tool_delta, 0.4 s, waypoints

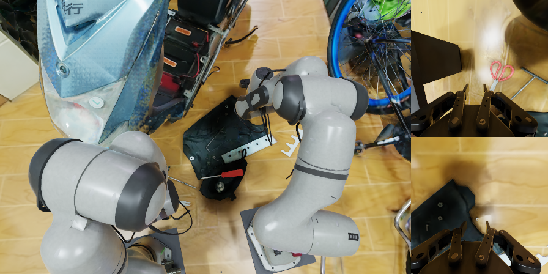R 224 1165 520, 0 100 -1, 100 0 6, 54. L -156 1080 30, 5 95 -32, -14 33 93, 40. Camera 1212, 0 95 31, 100 0 0

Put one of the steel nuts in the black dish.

R506502504500499500501 L500500500500500500501
